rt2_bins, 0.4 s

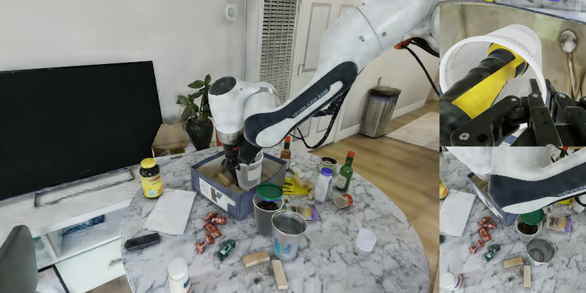R 713 87 184, 17 -40 -90, -3 91 -41, 10. Camera 267 607 601, 65 -62 -45, -70 -71 -2

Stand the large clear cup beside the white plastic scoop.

0 128 127 147 117 128 128 229
